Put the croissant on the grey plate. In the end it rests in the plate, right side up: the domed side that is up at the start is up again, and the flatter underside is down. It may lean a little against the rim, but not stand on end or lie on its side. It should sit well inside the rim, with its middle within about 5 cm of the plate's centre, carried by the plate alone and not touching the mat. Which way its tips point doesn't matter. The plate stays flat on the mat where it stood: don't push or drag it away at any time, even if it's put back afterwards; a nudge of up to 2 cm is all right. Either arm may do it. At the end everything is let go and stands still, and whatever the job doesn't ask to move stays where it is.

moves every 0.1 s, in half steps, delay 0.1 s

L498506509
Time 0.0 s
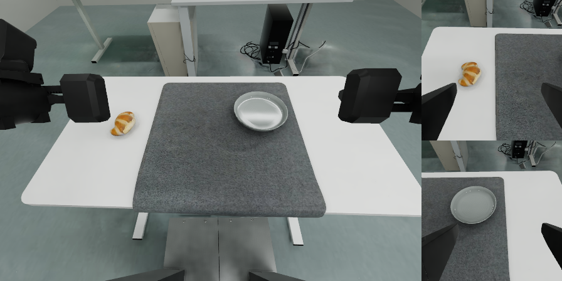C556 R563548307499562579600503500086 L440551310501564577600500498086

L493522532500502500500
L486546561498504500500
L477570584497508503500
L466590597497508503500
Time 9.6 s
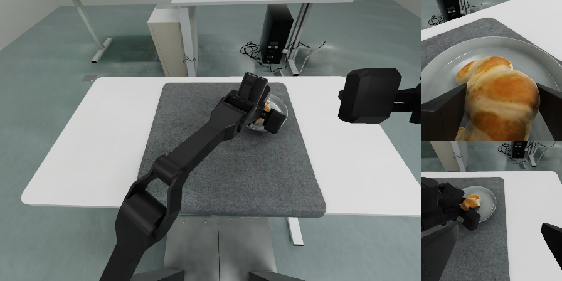C556 R563548307499562579600503500086 L541608356552555566578502437061

L500508502
L502508500
L502506500
hold
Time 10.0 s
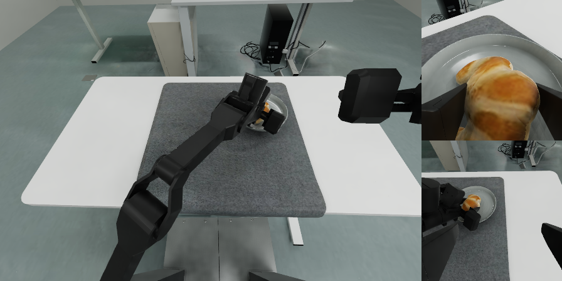C556 R563548307499562579600503500086 L541609356551555566578502437061

hold
hold
hold
L500496500499500502526
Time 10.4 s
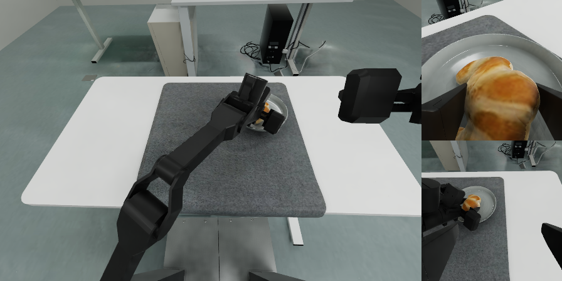C556 R563548307499562579600503500086 L541609357551555566578502437061

L500492500500500502526
L496486493500500500516
L493482489
L489474488
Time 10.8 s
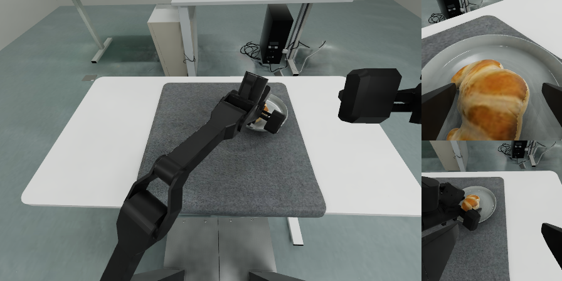C556 R563548307499562579600503500086 L540608356551556566578502437087

L490474486
L490476486
L489478486
L490476486
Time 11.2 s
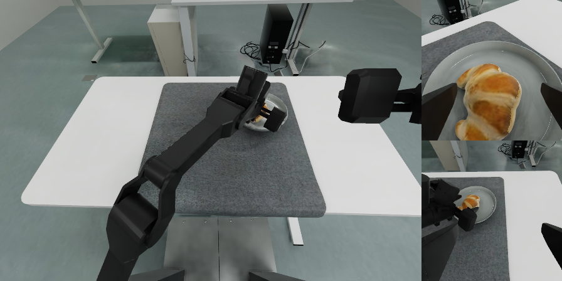C556 R563548307499562579600503500086 L538602354551555566578502438086

L491476488
L492478485
L489476486
L488480484
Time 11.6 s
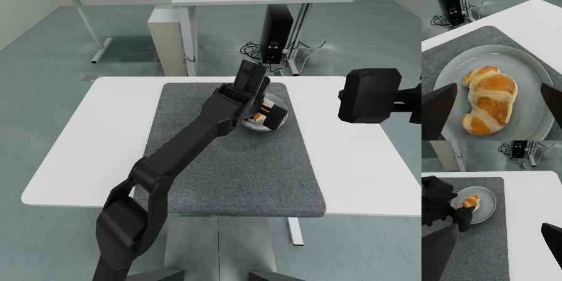C556 R563548307499562579600503500086 L537598351551555566578502438086

L490478484
L490478484
L493484489
L499494496
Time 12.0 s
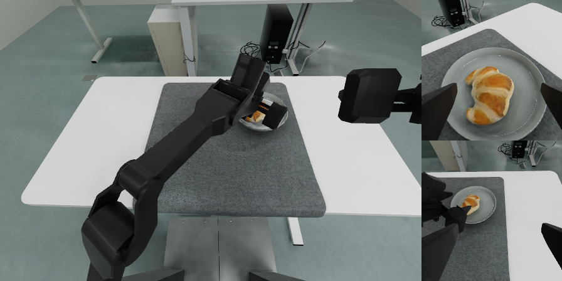C556 R563548307499562579600503500086 L534593348551555566578502438086

hold
hold
hold
hold
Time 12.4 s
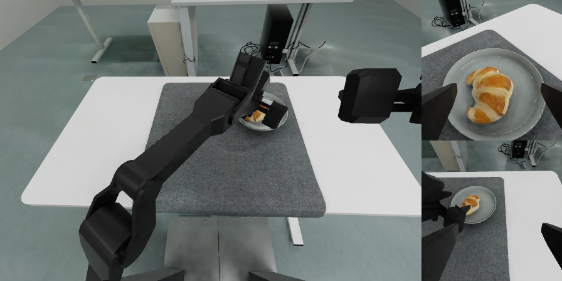C556 R563548307499562579600503500086 L534592348551555566578502438086

hold
hold
hold
hold
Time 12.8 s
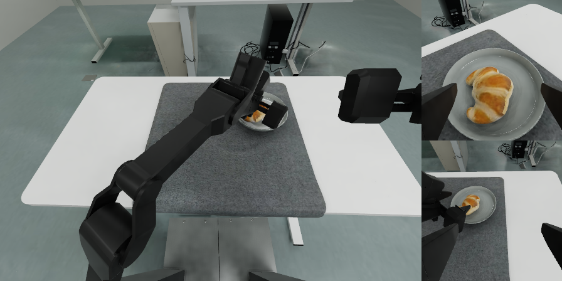C556 R563548307499562579600503500086 L534592348551555566578502438086

hold
hold
hold
hold
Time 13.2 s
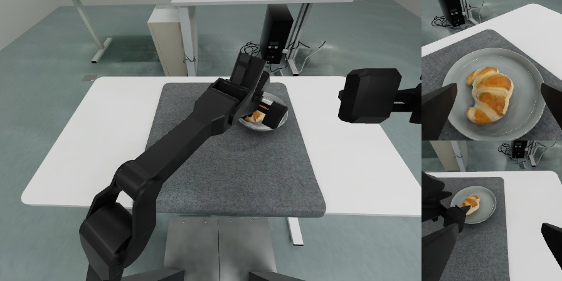C556 R563548307499562579600503500086 L534592348551555566578502438086

done
